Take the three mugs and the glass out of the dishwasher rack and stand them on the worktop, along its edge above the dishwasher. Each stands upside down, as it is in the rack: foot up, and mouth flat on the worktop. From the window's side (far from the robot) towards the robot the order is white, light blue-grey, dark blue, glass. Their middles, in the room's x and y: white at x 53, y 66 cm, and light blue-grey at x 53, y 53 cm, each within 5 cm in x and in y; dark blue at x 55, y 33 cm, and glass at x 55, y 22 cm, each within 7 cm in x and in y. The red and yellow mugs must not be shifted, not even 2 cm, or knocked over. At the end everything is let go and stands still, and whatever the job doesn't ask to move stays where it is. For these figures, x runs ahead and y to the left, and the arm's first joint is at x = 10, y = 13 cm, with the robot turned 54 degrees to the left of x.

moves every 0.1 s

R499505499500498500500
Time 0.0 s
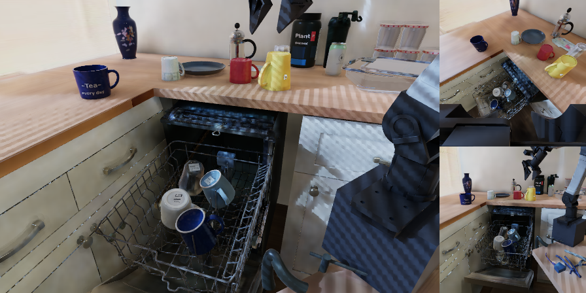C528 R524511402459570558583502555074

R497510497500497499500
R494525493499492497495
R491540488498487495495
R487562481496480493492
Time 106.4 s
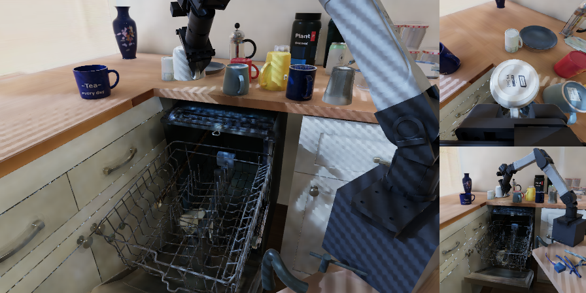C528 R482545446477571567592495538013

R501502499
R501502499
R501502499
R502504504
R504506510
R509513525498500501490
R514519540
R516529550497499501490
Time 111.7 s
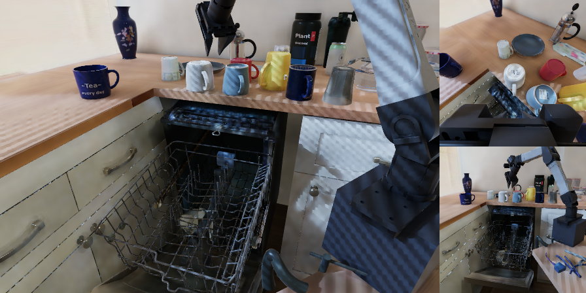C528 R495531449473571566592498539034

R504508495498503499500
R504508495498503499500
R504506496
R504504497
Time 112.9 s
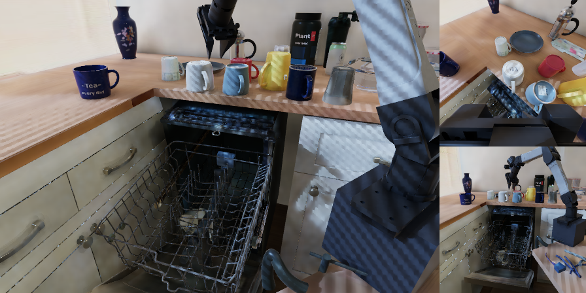C528 R497532447476572565593498537034

hold
hold
hold
hold
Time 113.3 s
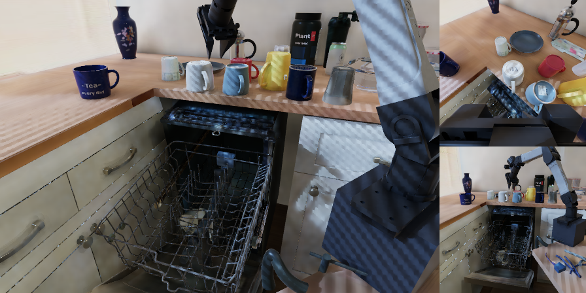C528 R497532447476572565593498537034

hold
hold
hold
hold
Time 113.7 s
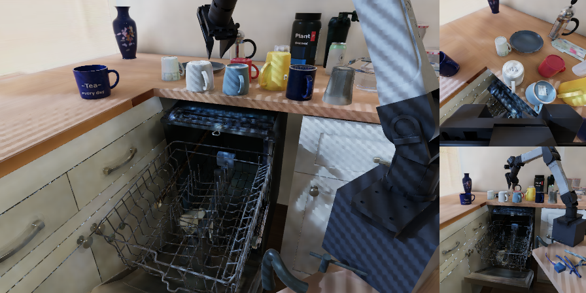C528 R497532447476572565593498537034

done
